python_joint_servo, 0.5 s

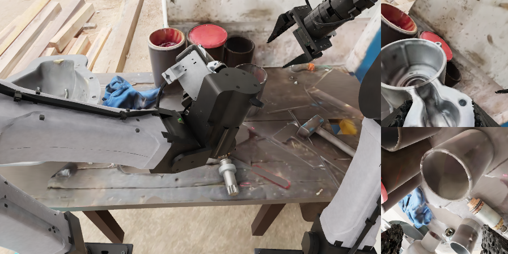R joints -7 111 111 -77 -32 46, 417 -192 220, 25 50 -83, -70 -50 -51, 69. L joints -61 86 47 23 -62 -54, 312 -32 238, 99 1 -14, 10 -77 63, 48. Camera -90 -7 567, 62 3 -78, 4 -100 -1
right.servo_j([-0.130, 1.945, 1.943, -1.352, -0.551, 0.808])
right.gripper.move(0.069)
left.servo_j([-1.073, 1.508, 0.818, 0.401, -1.079, -0.947])
left.gripper.move(0.048)

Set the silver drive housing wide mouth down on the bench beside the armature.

right.servo_j([-0.093, 1.906, 1.774, -1.283, -0.914, 1.010])
right.gripper.move(0.070)
left.servo_j([-1.083, 1.460, 0.706, 0.739, -1.049, -1.240])
left.gripper.move(0.004)
